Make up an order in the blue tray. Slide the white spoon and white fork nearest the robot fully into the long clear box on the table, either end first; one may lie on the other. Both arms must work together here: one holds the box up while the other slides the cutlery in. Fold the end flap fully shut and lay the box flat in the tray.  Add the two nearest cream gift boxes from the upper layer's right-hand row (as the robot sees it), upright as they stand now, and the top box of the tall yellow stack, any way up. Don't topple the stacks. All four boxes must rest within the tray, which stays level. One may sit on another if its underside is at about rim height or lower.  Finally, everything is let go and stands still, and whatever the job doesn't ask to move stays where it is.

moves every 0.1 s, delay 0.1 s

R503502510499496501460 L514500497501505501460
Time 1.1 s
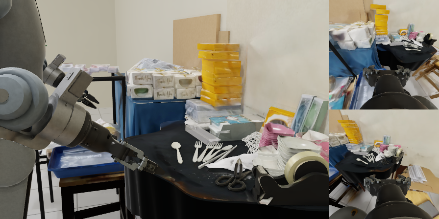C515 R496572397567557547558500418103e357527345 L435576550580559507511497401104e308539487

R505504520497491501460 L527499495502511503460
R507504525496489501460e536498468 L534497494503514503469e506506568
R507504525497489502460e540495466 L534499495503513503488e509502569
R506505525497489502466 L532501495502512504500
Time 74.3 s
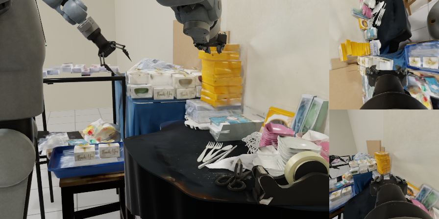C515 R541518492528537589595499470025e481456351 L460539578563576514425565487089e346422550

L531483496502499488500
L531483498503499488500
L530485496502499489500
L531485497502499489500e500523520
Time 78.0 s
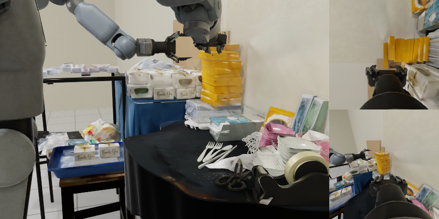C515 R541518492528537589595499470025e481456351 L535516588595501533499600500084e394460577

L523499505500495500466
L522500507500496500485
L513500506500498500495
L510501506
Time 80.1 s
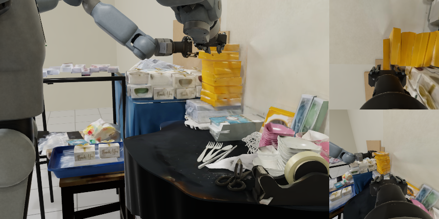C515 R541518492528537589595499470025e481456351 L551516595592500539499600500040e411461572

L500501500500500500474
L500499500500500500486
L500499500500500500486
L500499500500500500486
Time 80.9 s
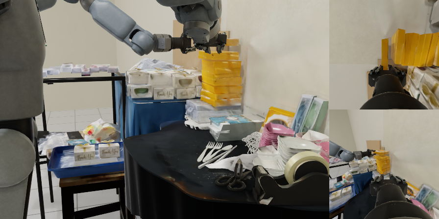C515 R541518492528537589595499470025e481456351 L549511593592500539500600500024e407458572

L466499485
L467496483
L468496483
L467496483
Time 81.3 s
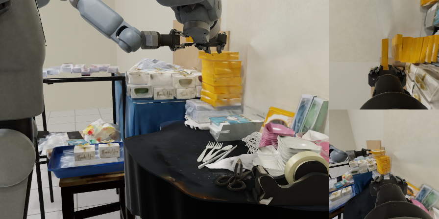C515 R541518492528537589595499470025e481456351 L536509588592501539499600500024e396455575

L467496484e476491501
L467496483e478489500
L467497485
L466499486499500502490
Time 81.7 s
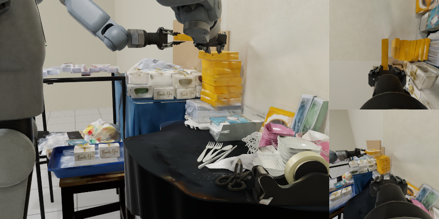C515 R541518492528537589595499470025e481456351 L523507583592501539499600500024e385452576

L466500488498500505490
L466500489498501506490e466483493
L465503492497501508490e465477488
L465505493496501510490
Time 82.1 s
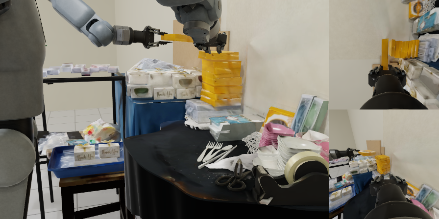C515 R541518492528537589595499470025e481456351 L507509579591511539489599497024e369446574

L466503494496502510490
L466505496496502511490
L466505498497501512490e474462469
L466505498497501511490e478461465
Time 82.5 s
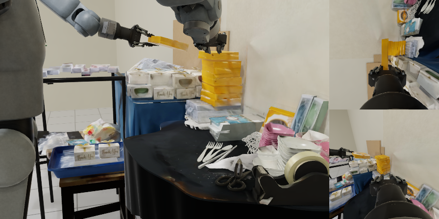C515 R541518492528537589595499470025e481456351 L493512578589529535472596491024e356435565

L465506498496501512490
L464508499496500512490
L466506499497500511490
L466510498496501512490
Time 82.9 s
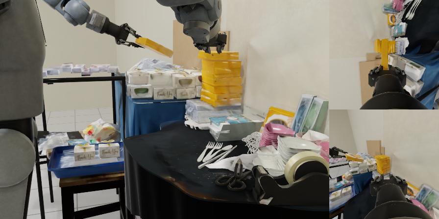C515 R541518492528537589595499470025e481456351 L478516577582547532456588486024e347423551

L467511499496501511490
L467512500496500511490e484491477
L467514499496501511490e486493480
L469514499497501510490
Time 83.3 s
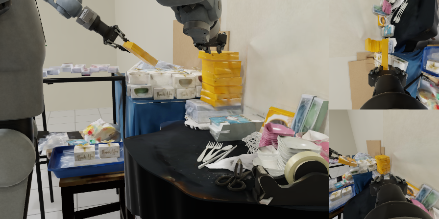C515 R541518492528537589595499470025e481456351 L465521576574562527441579482024e342417540

L469516500497500511490
L470517499497501511490
L470519500497501510490
L471520501497500510490
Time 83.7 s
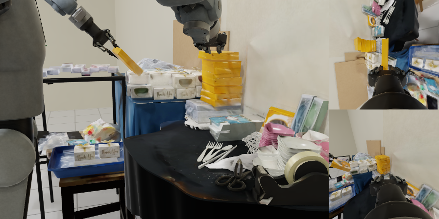C515 R541518492528537589595499470025e481456351 L454528575565573523430569479024e341414534

L472521500497500510490
L473522500497500509490e500500501
L473525500497500509490e501502505
L475525499497501508490
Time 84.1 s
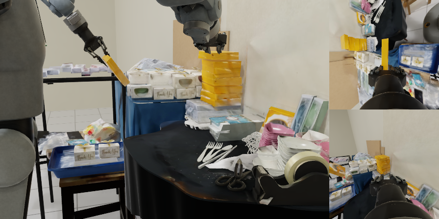C515 R541518492528537589595499470025e481456351 L442537575554582520422557477024e342412533

L475527499497501509490
L474528499497500509490
L475527499497500509490
L475527498497500509490
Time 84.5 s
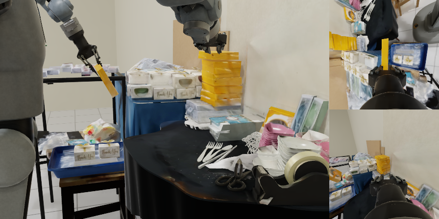C515 R541518492528537589595499470025e481456351 L432547575544588516415547476024e345413536

L475528498497501508490
L474528498496501508490
L475528499496500509490
L475527500497500509490
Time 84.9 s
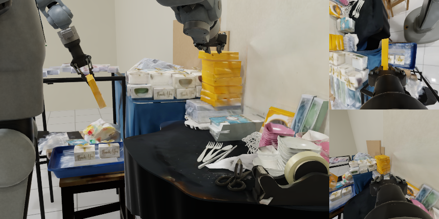C515 R541518492528537589595499470025e481456351 L422558574533594511410535475024e350414541

L475527499498500509490e507510518
L474528499498500509490e507512519
L475527498497501508490
L474527499497501509490
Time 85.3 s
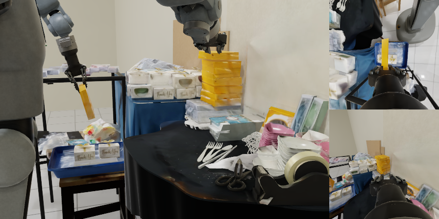C515 R541518492528537589595499470025e481456351 L413569573522597508406523475024e354418548

L475528499497500509490
L476528499497500508490
L477528500497500508490
L477529500498500507490
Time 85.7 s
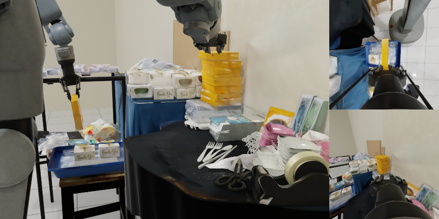C515 R541518492528537589595499470025e481456351 L401582572508600502404509474024e359425557

L481531500498501506490
L482532500498501506490
L484532501499500505490
L486533501499500504490
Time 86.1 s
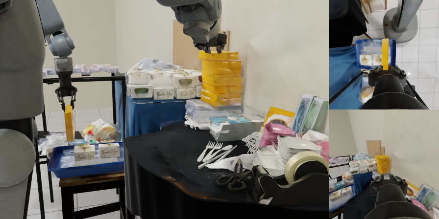C515 R541518492528537589595499470025e481456351 L395593572501600500403501475024e361433565

L489534500499500503490
L490535501
L493532501
L495527501500500501490
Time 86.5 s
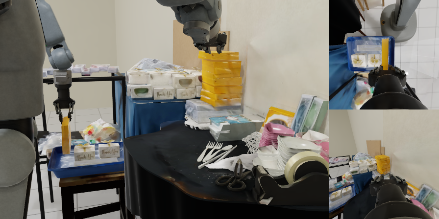C515 R541518492528537589595499470025e481456351 L391606572498600499403498475024e360445572

L497522502
L497513501
L498510501
L498511502
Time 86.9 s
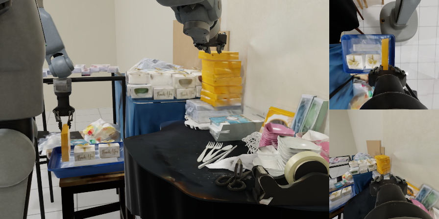C515 R541518492528537589595499470025e481456351 L390614572498600499403497476024e358454576

L497512500
L497510501
L498508501
L498507501
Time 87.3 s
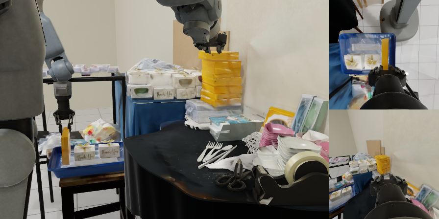C515 R541518492528537589595499470025e481456351 L390618572498600499403498476024e357458577

L498507500
L498507500
L498507500
L499504501
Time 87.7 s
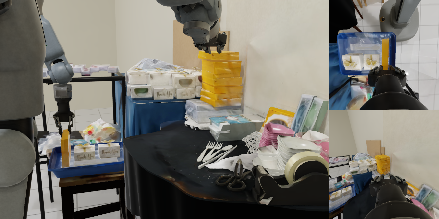C515 R541518492528537589595499470025e481456351 L390620572498600499403497476024e356461577

L498502500
hold
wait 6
L500502500
L500504500
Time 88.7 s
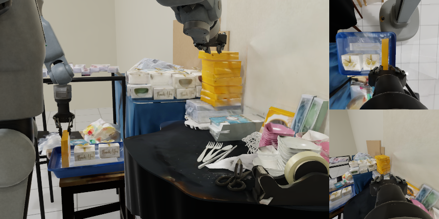C515 R541518492528537589595499470025e481456351 L389621572497600499403497476024e355463578

L500504500
L501504501
L501504501
L501504500
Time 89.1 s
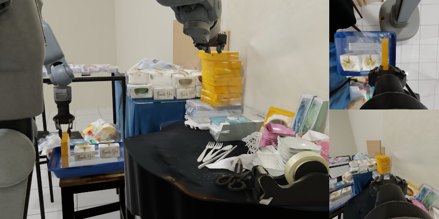C515 R541518492528537589595499470025e481456351 L389623572497600499403497476024e354465578

L500504500
L500500500
L500500500
hold
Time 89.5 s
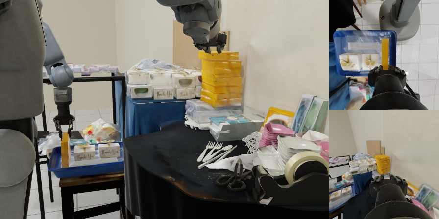C515 R541518492528537589595499470025e481456351 L389624573497600500403497475024e354466578

hold
L501500500500500500532
L501500499500500500532
L501500500500500500525
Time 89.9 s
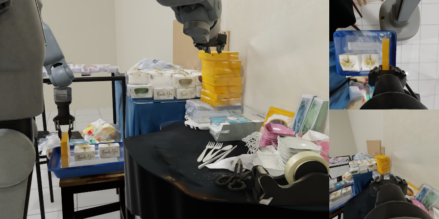C515 R541518492528537589595499470025e481456351 L389624573497600500403497475039e354466578

L500500500500500500508
hold
hold
hold
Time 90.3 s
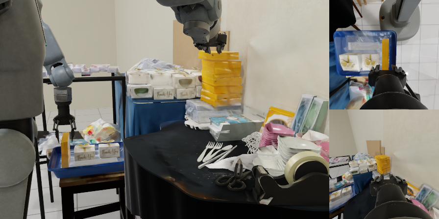C515 R541518492528537589595499470025e481456351 L389624573497600500403497475055e354464578

hold
L500487500
L500473500
L504464500
L505462498
L508456500
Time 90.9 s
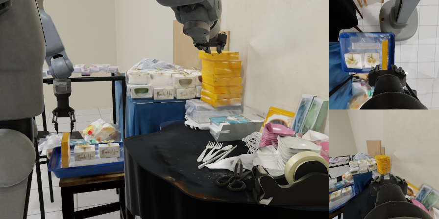C515 R541518492528537589595499470025e481456351 L389611573497600500403497475055e359451574

L511451502
L508470501
L503491499
L499500496
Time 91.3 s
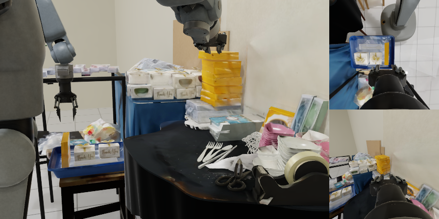C515 R541518492528537589595499470025e481456351 L392599575497600500403497476055e362438569

L500500498
hold
hold
hold
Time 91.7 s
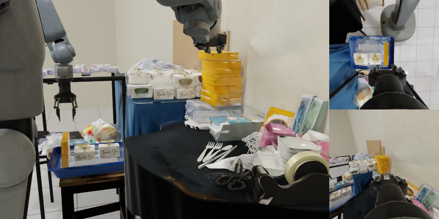C515 R541518492528537589595499470025e481456351 L392599574497600500403497475055e362438569

hold
hold
hold
hold
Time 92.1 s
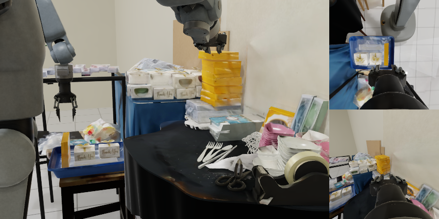C515 R541518492528537589595499470025e481456351 L392599574497600500403497475055e362438569

hold
hold
hold
hold
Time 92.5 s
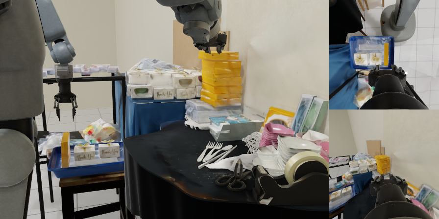C515 R541518492528537589595499470025e481456351 L392599574497600500403497475055e362438569

done
